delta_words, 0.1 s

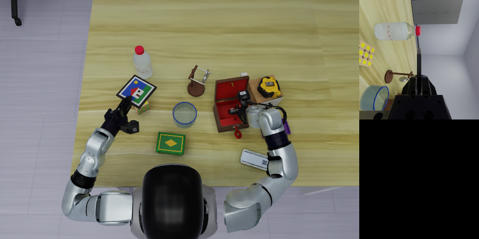R 221 904 380, -9 83 55, -97 5 -24, 12. L -139 783 356, 41 17 89, 8 -98 15, 6. Camera 975, 1 94 35, 100 -2 0

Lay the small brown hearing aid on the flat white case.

R right 5 up 27 near 3 tipaway 8 tipleft 9 close 12 L right 0 tipaway 0 close 6
